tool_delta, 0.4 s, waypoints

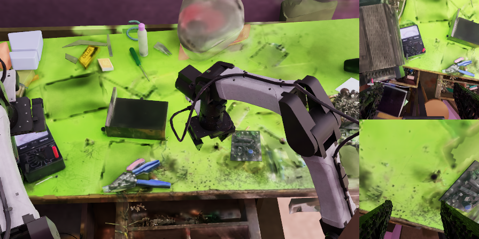R 79 972 694, 1 100 3, 92 -1 39, 67. L -335 726 559, -7 88 46, 98 -2 20, 94. Camera 1040, 0 78 62, 100 0 0

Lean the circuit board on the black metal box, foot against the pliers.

R498565476501497540512 L500500500
